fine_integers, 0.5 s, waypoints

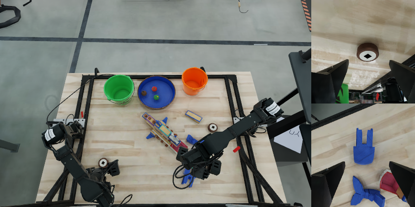R -197 -157 133, -23 10 -97, 37 93 1, 79. L -184 293 57, 48 12 -87, -24 97 0, 71. Camera -297 9 1021, 43 1 -90, -1 -100 -2
-19693,-15670,13309,-5447,-28397,-870,7901,-18409,29317,5731,-3198,26120,897,7150

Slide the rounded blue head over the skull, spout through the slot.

-22034,-15114,5273,-5951,-28160,-752,7980,-18403,29335,5715,-3210,26110,908,7186
